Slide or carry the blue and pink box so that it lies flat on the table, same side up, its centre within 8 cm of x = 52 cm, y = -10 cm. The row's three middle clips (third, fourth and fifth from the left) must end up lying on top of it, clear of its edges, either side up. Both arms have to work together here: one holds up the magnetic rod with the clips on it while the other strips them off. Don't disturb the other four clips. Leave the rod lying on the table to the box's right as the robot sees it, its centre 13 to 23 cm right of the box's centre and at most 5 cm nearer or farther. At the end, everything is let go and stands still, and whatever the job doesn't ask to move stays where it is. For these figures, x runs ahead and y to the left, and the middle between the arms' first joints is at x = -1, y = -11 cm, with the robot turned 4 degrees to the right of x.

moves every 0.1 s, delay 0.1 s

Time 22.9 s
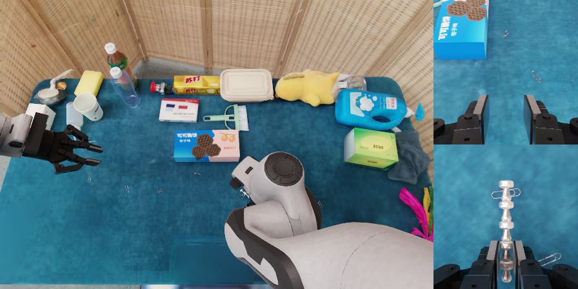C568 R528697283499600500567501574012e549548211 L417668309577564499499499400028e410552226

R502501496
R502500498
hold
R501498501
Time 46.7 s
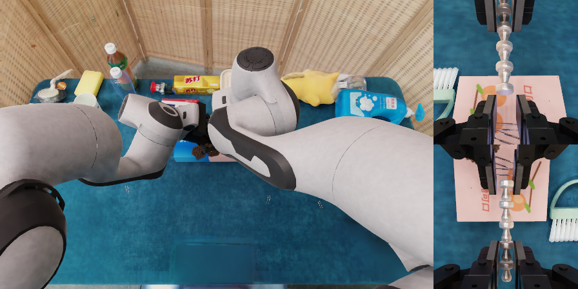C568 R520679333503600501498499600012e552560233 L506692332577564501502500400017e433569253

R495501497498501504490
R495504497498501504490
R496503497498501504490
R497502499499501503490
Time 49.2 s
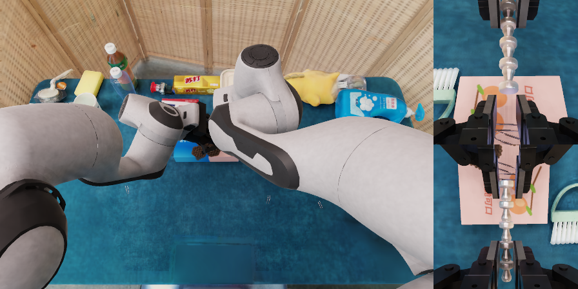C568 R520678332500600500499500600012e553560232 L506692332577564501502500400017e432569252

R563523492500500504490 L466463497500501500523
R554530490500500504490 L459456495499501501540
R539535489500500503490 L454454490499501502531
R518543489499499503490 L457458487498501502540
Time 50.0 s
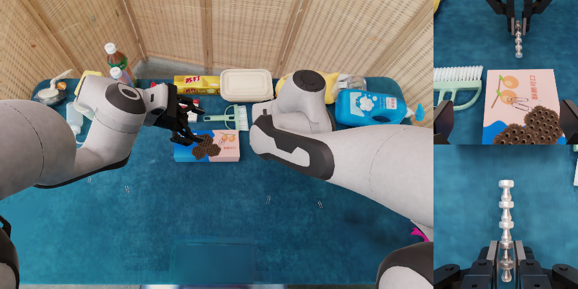C568 R541698331492600499500501600012e563566238 L489673335578562504503503400083e428559242

R501514497 L492498486497501502500
R502507498 L493500487497501502500
R503505499501498498490 L493500488497501502500
R503503499501498497490 L493499489497501502500
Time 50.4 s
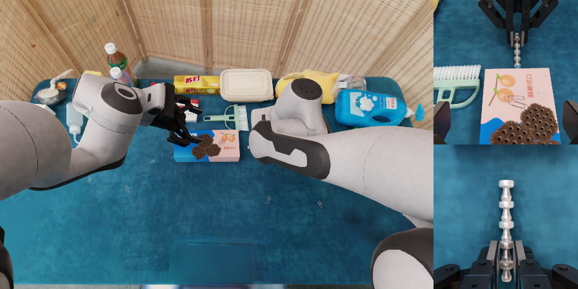C568 R540703331490599499500501600012e564569241 L488672334578563503502502400085e428558241

R503502499501498497490 L493498489497501502500
R503501498501498497514 L494497490498501502500
R503500498501498497514 L496497493
R503500498501498497514 L499497495
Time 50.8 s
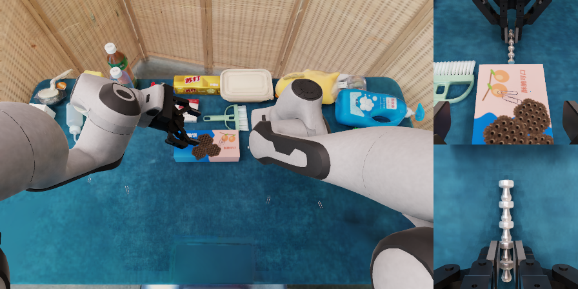C568 R540704331490599499500501600016e564569241 L486672332577564502502500400085e427558240

R502499497500499498506 L501498498
R502488497500499498508 L502500499
R502477497500499498508 L502501501
R502461497500499498527 L501502502
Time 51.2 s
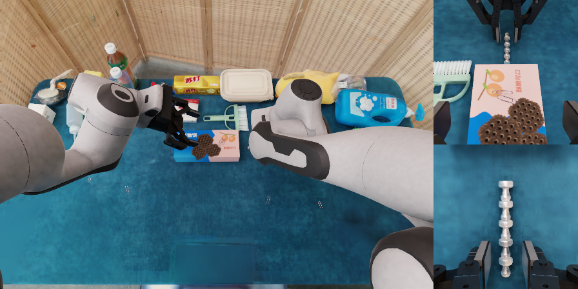C568 R540703331490600500500500600030e564568241 L486671331577564501501500400085e427557238

R502447495500499498520 L500502502
R501437492499499498540 L500502502
R501433490498499499531 L500502502
R501444488498500499532 L500502502
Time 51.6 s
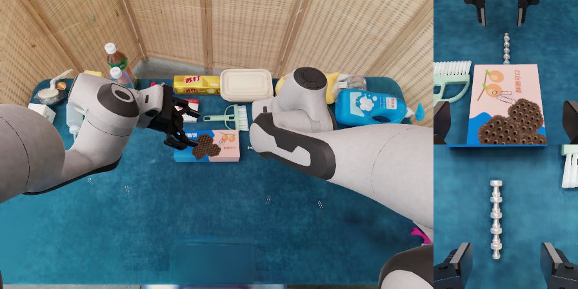C568 R541692333492600502499498600057e563564236 L486671331577564501501500400085e427557238

R501457487497500500524 L500502502
R500475487497500500512 L500502502
R500488487497500501500 L501502502
R499496488 L501502502
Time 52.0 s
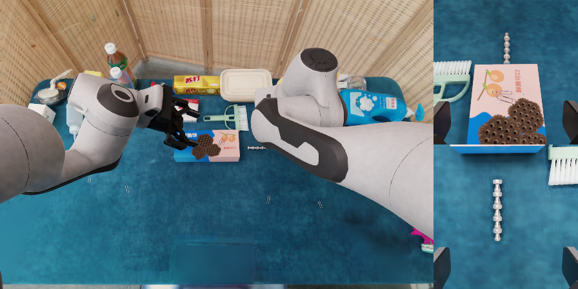C568 R541680333493600502499498600085e561559230 L486671331577564501501500400085e427557238

R499497488 L501502502
R499497488 L501502502
R499497488 L500502502
R499497490 L500502502
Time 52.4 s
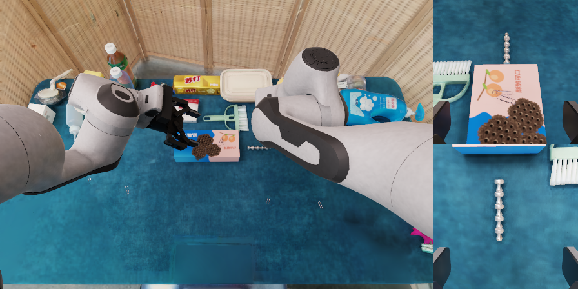C568 R541680333492600501499499600085e562558230 L486671331577564501501500400085e427557239

R500497492 L500501502
R500497494 L501500502
R501497495 L501499502
R501497497 L501499502
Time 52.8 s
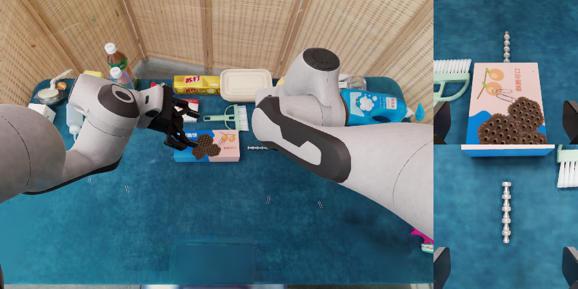C568 R541680331491600499499500600085e562558229 L486672331576564501502500400085e427557239

R501498499 L501499502
hold
hold
hold
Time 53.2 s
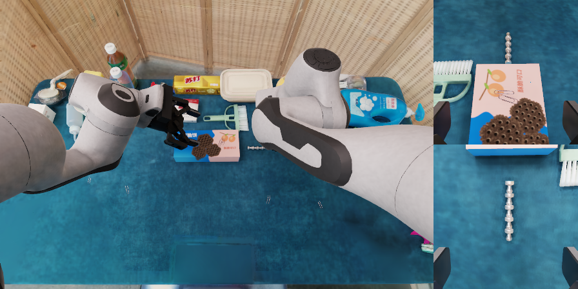C568 R541679330492600500499500600085e561557228 L486672332577564501502500400085e427557239

hold
hold
hold
hold
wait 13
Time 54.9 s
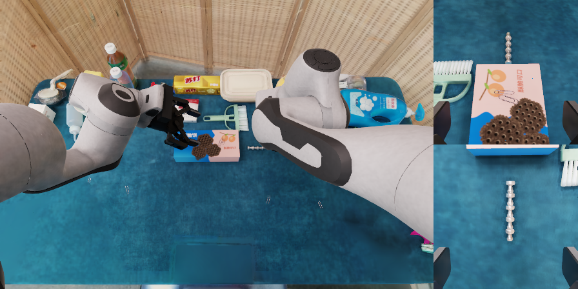C568 R541679330492600499499501600085e561557228 L486672332577564501502500400085e427557239

R500499502
R500499502
hold
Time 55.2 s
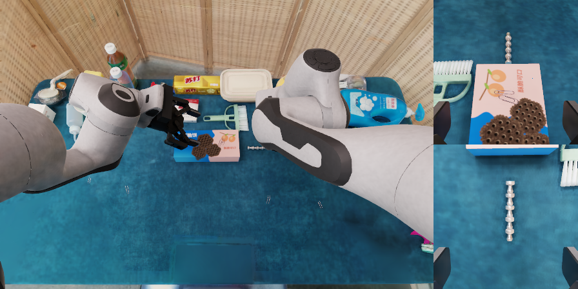C568 R541679330492600499499500600085e561557228 L486672332577564501502500400085e427557239

done
